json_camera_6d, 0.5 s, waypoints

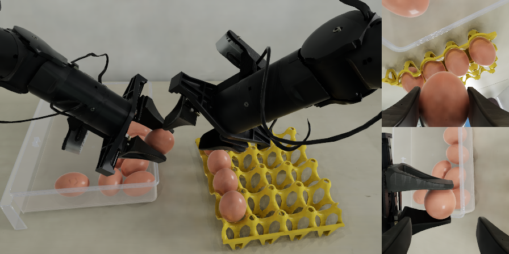R -2 6 434, -65 31 69, 74 45 49, 60. L -49 25 478, 72 48 51, 19 -83 52, 41. Camera 457, 1 -75 -66
{"right": {"position": [-0.002, 0.006, 0.434], "rotation": [0.155, -0.836, 0.526, 0.744, 0.449, 0.495], "gripper": 0.060}, "left": {"position": [-0.049, 0.025, 0.478], "rotation": [-0.672, 0.275, 0.688, 0.192, -0.833, 0.520], "gripper": 0.041}}

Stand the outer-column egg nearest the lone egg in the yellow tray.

{"right": {"position": [-0.004, 0.001, 0.430], "rotation": [0.165, -0.834, 0.526, 0.740, 0.457, 0.493], "gripper": 0.061}, "left": {"position": [-0.046, 0.020, 0.472], "rotation": [-0.663, 0.287, 0.691, 0.178, -0.836, 0.518], "gripper": 0.035}}
